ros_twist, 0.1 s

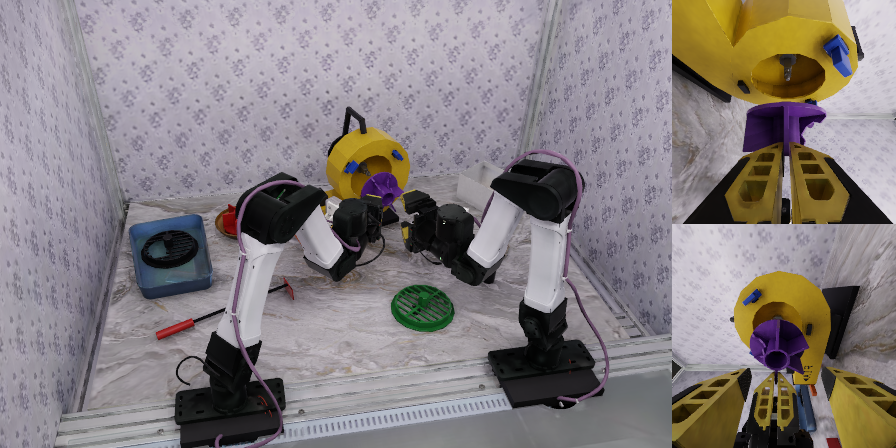R 358 -111 159, 96 29 -3, -2 -7 -100, 69. L 387 -50 170, 87 -49 -1, 1 -1 100, 4. Camera -735 226 941, 80 -13 -58, -16 -99 0

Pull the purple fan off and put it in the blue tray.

right_twist: {linear: {x: 0.000, y: 0.000, z: 0.000}, angular: {x: 0.00, y: 0.00, z: 0.00}}
right_gripper: {position: 0.070}
left_twist: {linear: {x: -0.050, y: 0.070, z: 0.029}, angular: {x: 0.03, y: -0.02, z: 0.02}}
left_gripper: {position: 0.000}
